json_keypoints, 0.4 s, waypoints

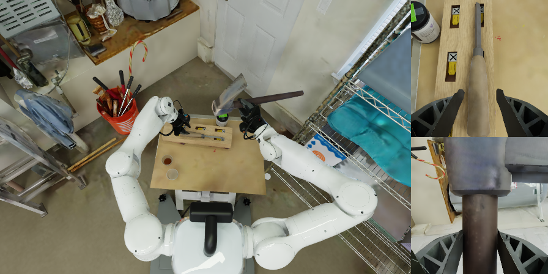R 563 -126 404, 86 50 -5, 10 -6 99, 32. L 556 111 148, 4 -46 -89, -99 7 -8, 43. Camera -31 25 1220, 45 -1 -89, 3 -100 2
{"right": {"points": [459.7, -186.8, 410.2, 560.5, -124.6, 377.7, 565.7, -127.9, 429.8]}, "left": {"points": [550.8, 165.8, 254.4, 524.3, 113.5, 145.1, 587.2, 108.8, 150.4]}}

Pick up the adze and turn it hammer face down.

{"right": {"points": [462.5, -207.1, 418.5, 568.5, -151.7, 405.2, 569.9, -153.1, 425.1]}, "left": {"points": [550.7, 165.7, 254.4, 524.0, 113.4, 145.0, 587.3, 108.7, 150.3]}}
